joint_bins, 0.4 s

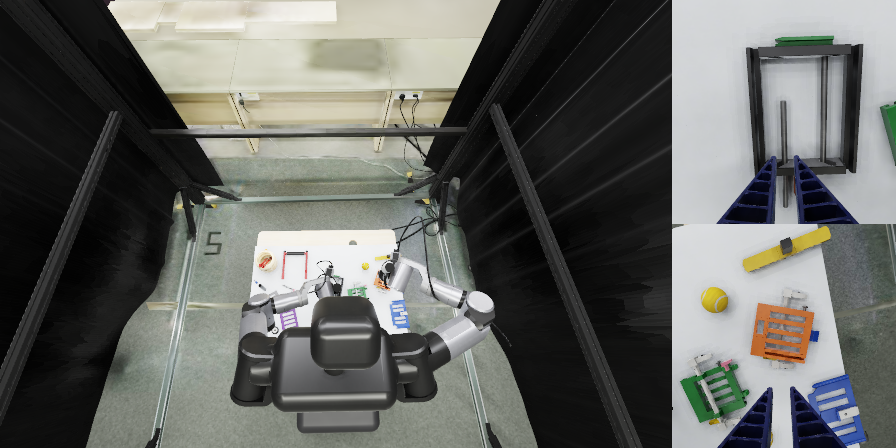R joints -46 -72 57 -121 -55 72 -16, 332 -268 190, 26 -5 -97, -19 -98 0, 16. L joints -43 22 -68 -90 27 77 25, 300 23 51, 23 -5 -97, -18 -98 1, 16. Camera 40 -1 1440, 42 -1 -91, -2 -100 1

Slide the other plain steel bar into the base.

128 128 128 128 128 128 128 39 128 126 127 135 127 123 130 36
